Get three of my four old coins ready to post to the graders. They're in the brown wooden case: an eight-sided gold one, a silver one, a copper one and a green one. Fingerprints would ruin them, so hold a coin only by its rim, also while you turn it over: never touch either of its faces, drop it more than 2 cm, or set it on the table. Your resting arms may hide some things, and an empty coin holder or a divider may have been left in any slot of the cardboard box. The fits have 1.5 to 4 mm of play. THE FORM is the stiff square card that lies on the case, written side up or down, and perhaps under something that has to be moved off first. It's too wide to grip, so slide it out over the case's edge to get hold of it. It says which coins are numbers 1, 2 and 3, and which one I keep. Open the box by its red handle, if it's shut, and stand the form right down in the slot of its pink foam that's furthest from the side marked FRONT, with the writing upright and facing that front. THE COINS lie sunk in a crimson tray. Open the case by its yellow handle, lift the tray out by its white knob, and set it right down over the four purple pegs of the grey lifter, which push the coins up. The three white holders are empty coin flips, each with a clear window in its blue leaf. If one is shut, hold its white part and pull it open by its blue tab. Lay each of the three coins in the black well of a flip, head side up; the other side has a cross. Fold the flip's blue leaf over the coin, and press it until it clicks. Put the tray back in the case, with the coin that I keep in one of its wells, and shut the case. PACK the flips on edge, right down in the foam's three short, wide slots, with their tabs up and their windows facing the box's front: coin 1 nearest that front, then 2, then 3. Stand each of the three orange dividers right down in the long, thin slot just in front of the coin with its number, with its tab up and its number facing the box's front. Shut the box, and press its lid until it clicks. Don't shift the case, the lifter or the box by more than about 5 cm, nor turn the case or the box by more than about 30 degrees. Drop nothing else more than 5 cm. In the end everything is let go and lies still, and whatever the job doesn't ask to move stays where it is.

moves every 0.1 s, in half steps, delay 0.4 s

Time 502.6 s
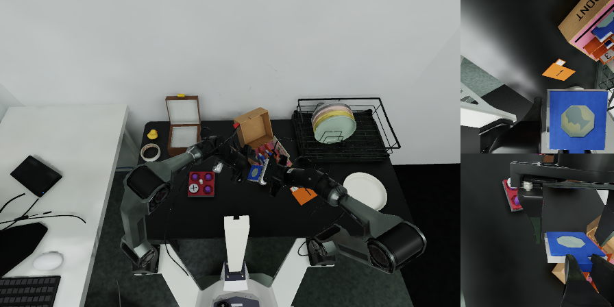C559 R526708352446573542535473590016 L520718358559581499539473588077

R525514552499474472490 L460468506502500502500
R532518561499464464490 L441466509503498506500
R534520561497460464490 L421480517505496510500
R533520557497462466490 L411492520507494513500
R526518544495468472490 L421502519507494511500
R526516540496470474490 L421506519507494513500
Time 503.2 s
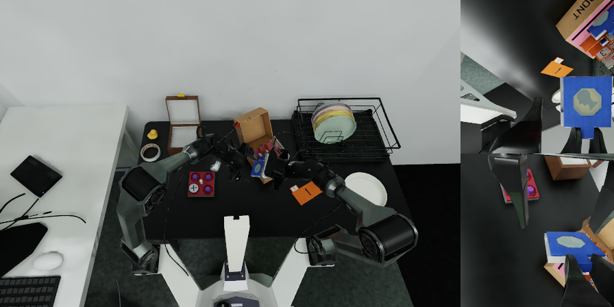C559 R530710360451578538525471592016 L516713358560580500538471588077

R526516542495472472490 L418508522509496513500
R528516542495472472490 L418508522509496513500
R530518545495472472490 L414508524509496513500
R532518547495470472490 L412508524509494515500
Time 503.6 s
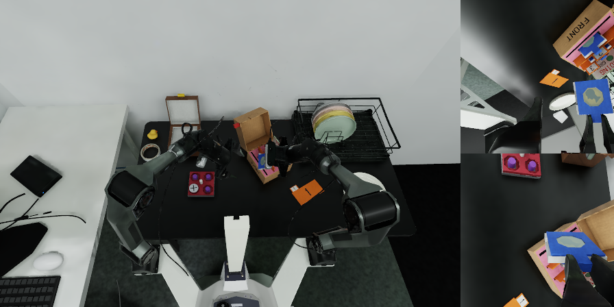C559 R535713370458586529505470595016 L503711361555583505536471589077

R530518543495472472490 L418508522509496515500
R535518551495468468490 L421508519507496513500
R540520559495466464490 L423508519507496513500
R530516541496474474490 L447506513505498510500
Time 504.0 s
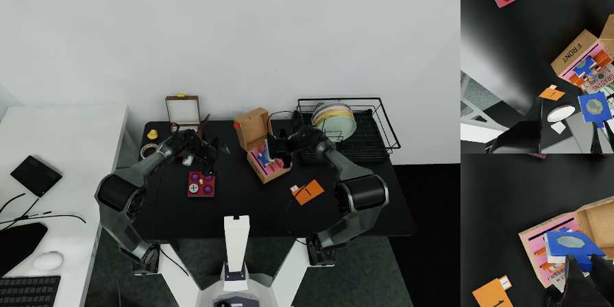C559 R539715378467592523488472595016 L489712365549586511534469589077

R532518539493474472490 L470504507503500506500
R534520547493470468490 L488502503
R527516534494476476490 L494502501
R524528524494482480490 L494502501
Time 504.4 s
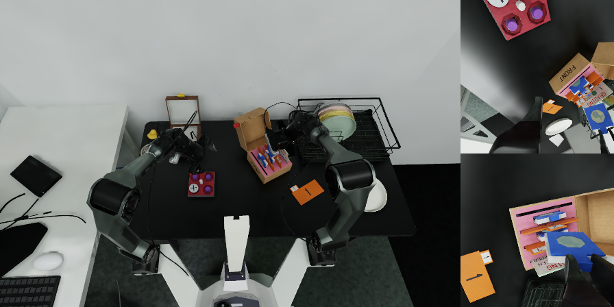C559 R545718388479596519469475592016 L478712368544589516532468589077

R518536518495484484490 L494502501
R513530513495488488490 L496502500
R509532505497492492490 L496502500
R504530502498494496490
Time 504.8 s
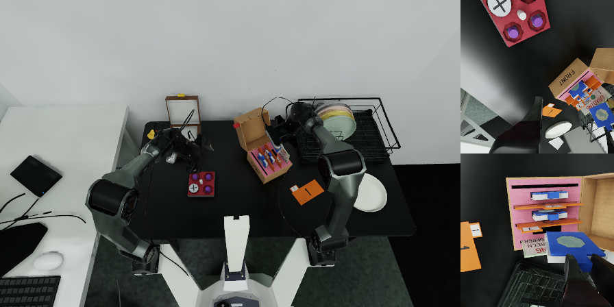C559 R549721395488598515457481588016 L477713368543589516532468589077

R502532500
R502532498
R502526496
R502522496
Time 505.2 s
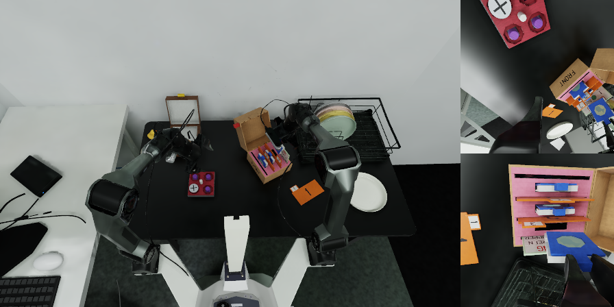C559 R550726396492599513453485587016 L477713368543589516533468589077

R502520496
R502522496
R502524496
R500522496
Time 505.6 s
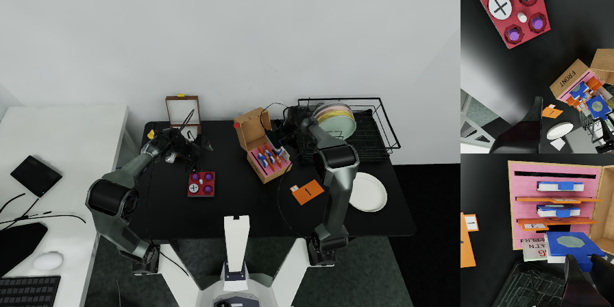C559 R550730396492599513453485587016 L476713368543589516533468589077

R500516496
R500510496
R500508496
R500508496
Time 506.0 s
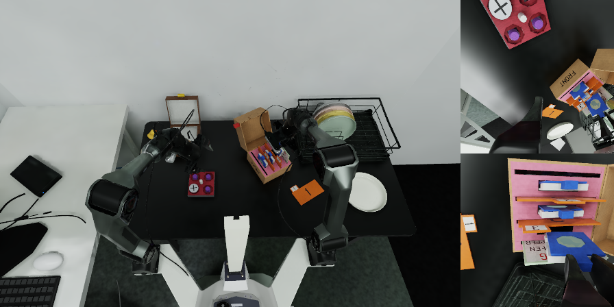C559 R550733396492599513452485587016 L476713368543589516533468589077

R500506496
R500504496
hold
hold
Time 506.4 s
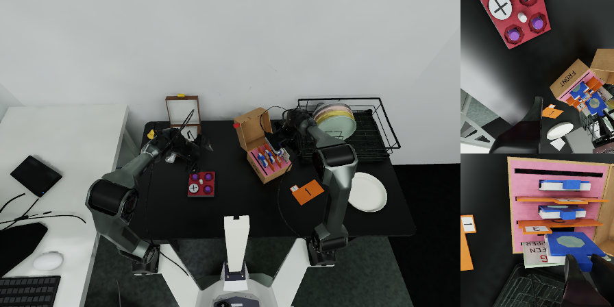C559 R550734396492599513452485586016 L476713368543589516533468589077

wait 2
R500502500502500498490
R500504500
R500506502504502498490
R500508504
R500508504
R498508502
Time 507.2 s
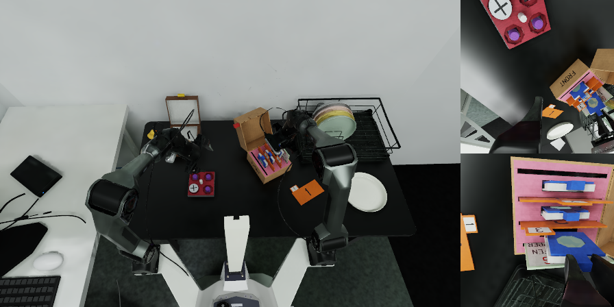C559 R550735396493599512451486586016 L476713368543589516533468589077

R498506502
R498504502
hold
hold
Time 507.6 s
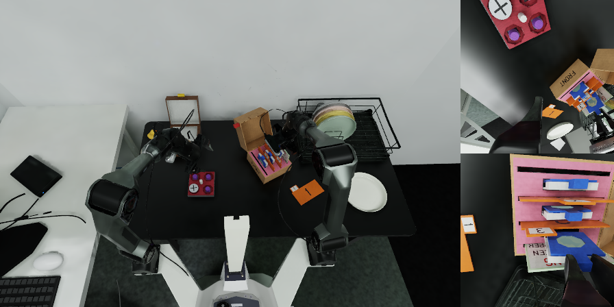C559 R551736396493599513452485586016 L476713368543589516533468589077

hold
hold
R500502500502500498490
R500506500
R500510498
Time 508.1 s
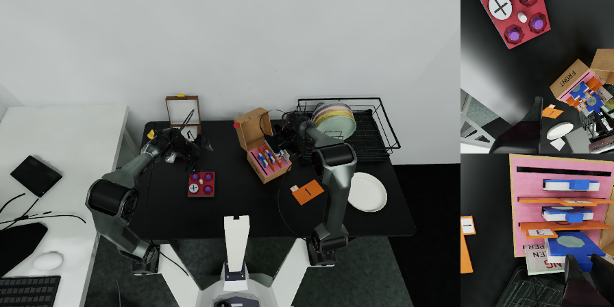C559 R550737396493599513452485586016 L476713368543589516533468589077

R500510500
R500512500
R500508500
R500504500
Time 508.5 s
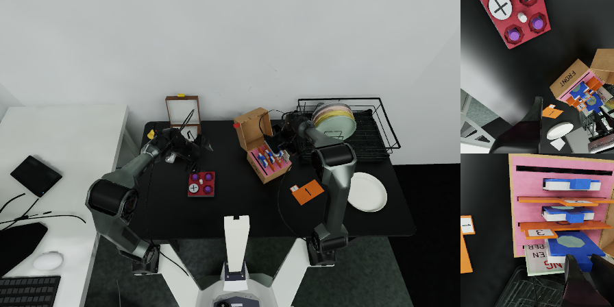C559 R550737396494599514452485586016 L476713368543589516533468589077

hold
hold
hold
R502500498
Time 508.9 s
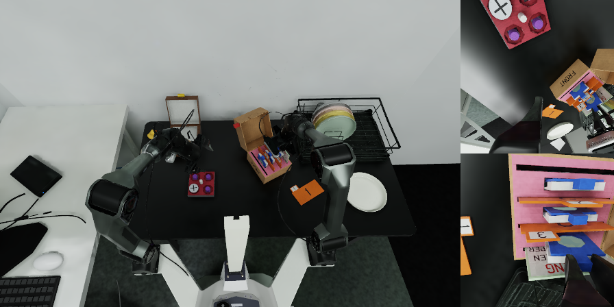C559 R550739396494599514452485586016 L476713368543589516533468589077

hold
R504500496502502502490
R505498493
R505498493
R503494494
R504494496
R504494496
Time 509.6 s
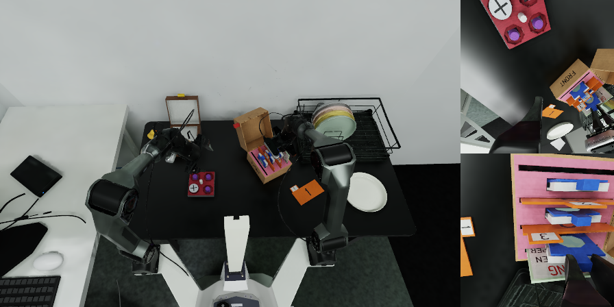C559 R551740395494599514452485586016 L476713368543589516533468589077

R502494496496500500490
R502496496496500498490
R500496498494500497490
R498498502492500497490
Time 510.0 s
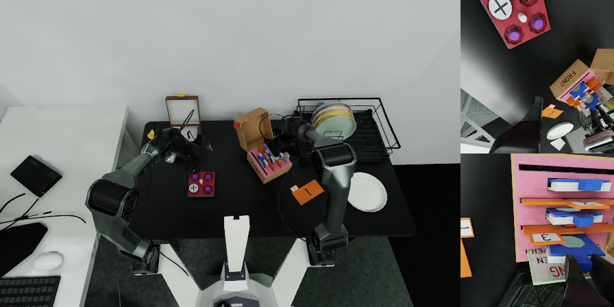C559 R551740395494599515452484586016 L476713368543589516533468589077

R498502502491500495490
R498506504491500495490
R498506504491500495490
R498506504491500495490
R496506504491500495490
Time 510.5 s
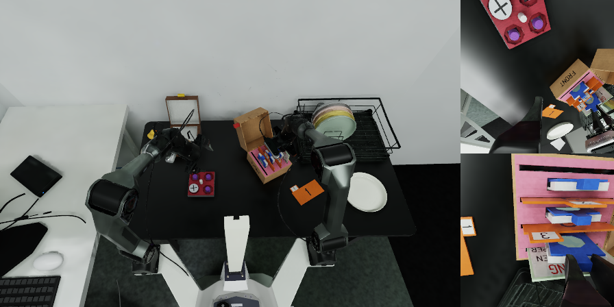C559 R551739395495599513452487587016 L476713368543589516533468589077

R496506504491500495490
R498504504491500495490
R498504504491500495490
R498504502491500495490
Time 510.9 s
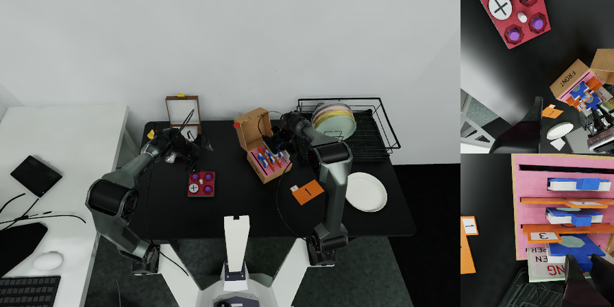C559 R550740396497600509452491587016 L476713368543589516533468589077

R498504502494500497490
hold
hold
hold
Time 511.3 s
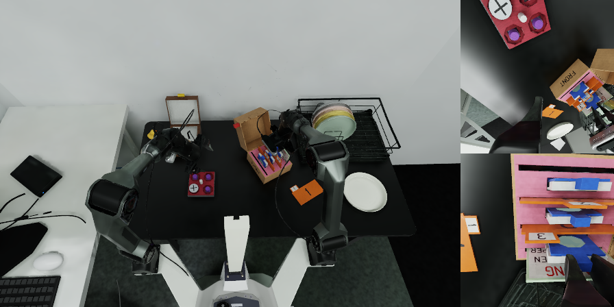C559 R550741397499600504452496588016 L476713368543589516533468589077

hold
hold
hold
hold
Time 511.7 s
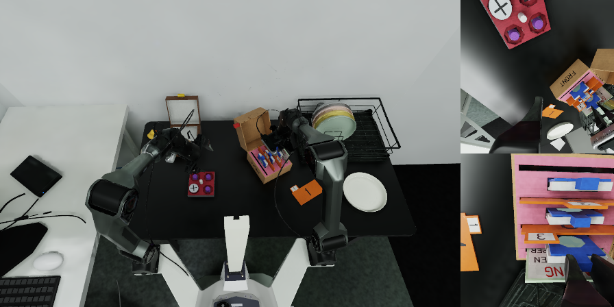C559 R550741397500600503452497588016 L476713368543589516533468589077

hold
R500504502
R498506502498500498490
R498512504
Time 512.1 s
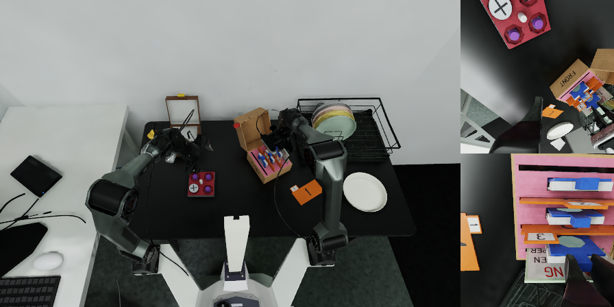C559 R550741397500600503452498588016 L476713368543589516533468589077

R498516504
R500512502
R498512502
R498514502
R498516504
R500516502
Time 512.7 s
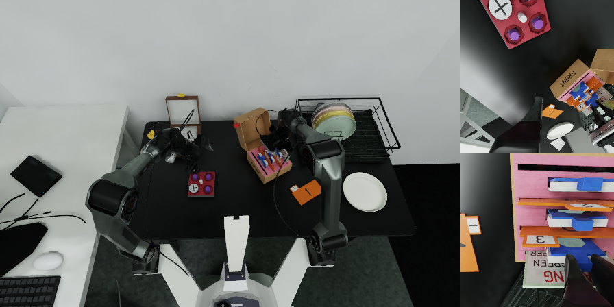C559 R550743397501600501452500588016 L476713368543589516533468589077

R500516500
R500512500
R500508500
R500506500
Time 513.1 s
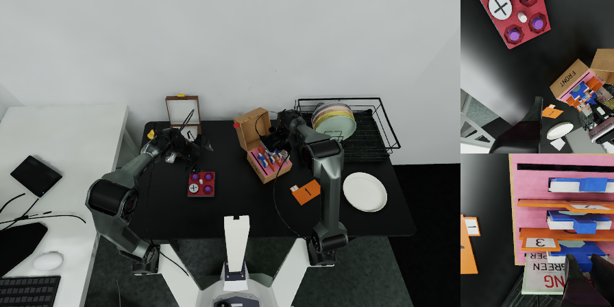C559 R550745397501600501452500588016 L476713368543589516533468589077

R500504500
R500504500
hold
hold
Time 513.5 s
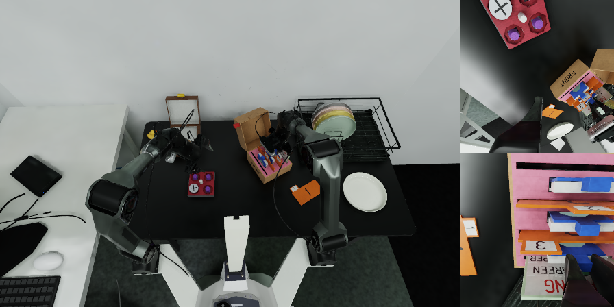C559 R550746397501600501452500588016 L476713368543589516533468589077

hold
hold
hold
R500500500498500500515
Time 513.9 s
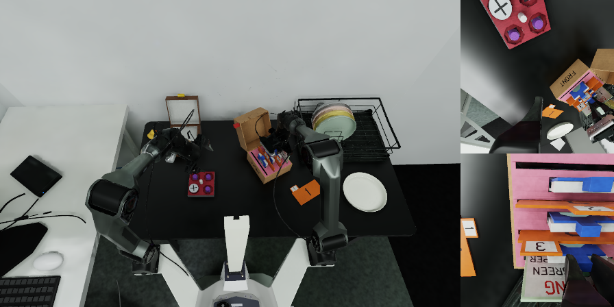C559 R550746397501600501452500588016 L476713368543589516533468589077

R500500500498500500515
R500500500500500500512
hold
hold
hold
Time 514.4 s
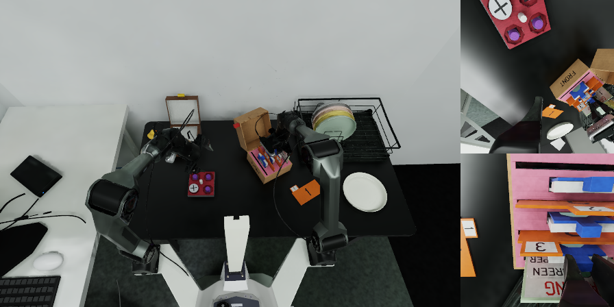C559 R550746397501600501452500588029 L476713368543589516533468589077

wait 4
R500484500 L500512500503510506500
R500466500 L498524498505518510500
R500452500 L492540499508530517492
R500442498 L490554497508536521492
R500456498 L490560499510540523485
R500474498 L490560501510542523485
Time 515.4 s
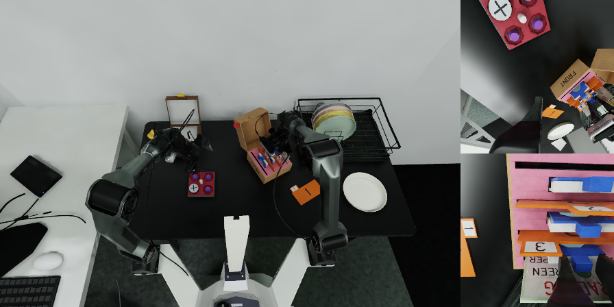C559 R550746397501600501452500588029 L476713368542590516537468587077

R500486498 L490560503512542523485
R500488498 L490560503512544523485
R500488498 L490560503512544523485
R500488500 L490560503512544525485
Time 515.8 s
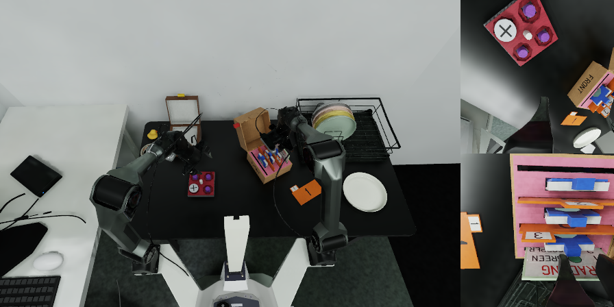C559 R550740397501600501452499587029 L473722367534593511558470576059

R500490500 L490558503512542525487
R500494500 L488558505512542523492
L488558505512542523500
L488560505512544523500
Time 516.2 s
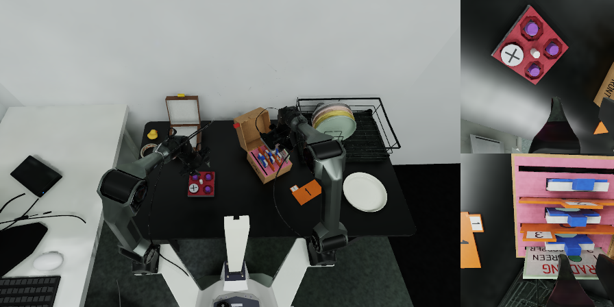C559 R550739397501600501452500587029 L471731367524597509577475558037

L490560505512544523500
L492556505512542521500
L496540504509530515500
L496534504509526513500
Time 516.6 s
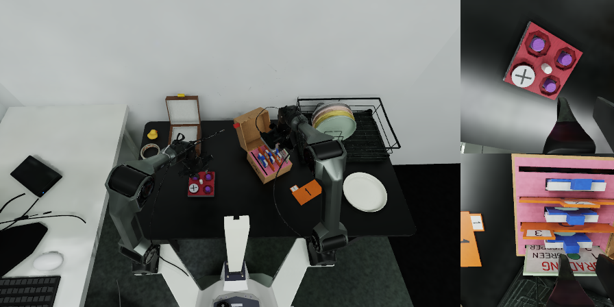C559 R550738397501600501452499587029 L469740367514599510591484537030

L498530504507522511500
L498530502507522511500
L500528502505520510500
L502520502505514506500
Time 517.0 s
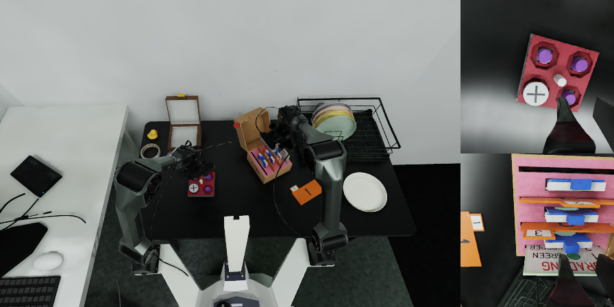C559 R550738397501600501452499588029 L467746367506599513598492519030

L504520502505512506500
L504520502505514506500
L502522502505514506500
L502522500505514506500
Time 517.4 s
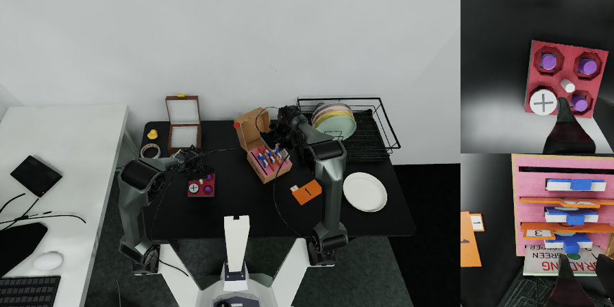C559 R550738397501600501452499588029 L465750367502599515600497509030

L504516500502508504500
L506512499
L506508501
L508506501
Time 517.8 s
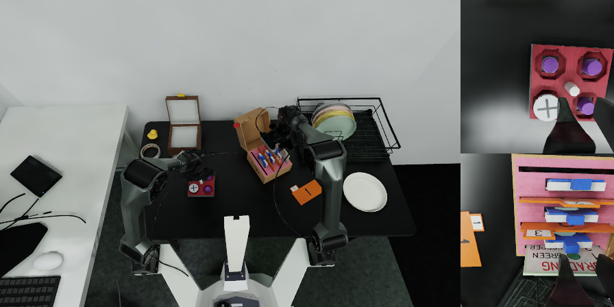C559 R550738397501600501452499588029 L465752368499599516600501501030

L508504501
L508504501
L506504503
L504502504
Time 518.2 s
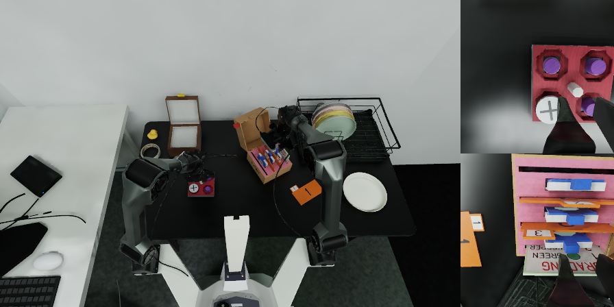C559 R550738397501600501452499588029 L465753367498599516600502499030

L502500502
hold
hold
hold
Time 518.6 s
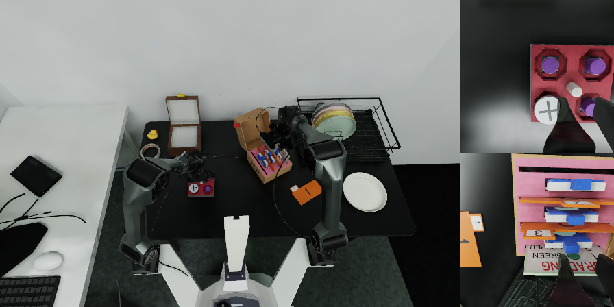C559 R550738397501600501452499588029 L465754367498599516600502499030

hold
L501506506
L501514510
L501522512
L499522510
L497520510
L497516508
L497516508
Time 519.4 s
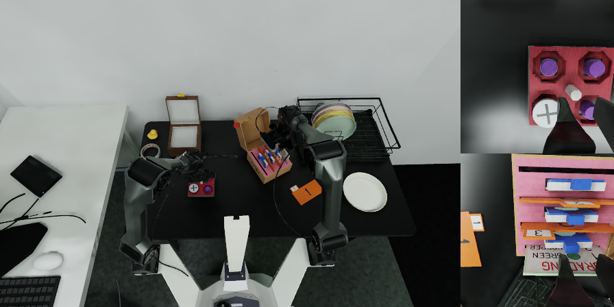C559 R550738397501600501452499588029 L466756368499599517600502499030

L497516506
L497512506
L495510507
L495508507
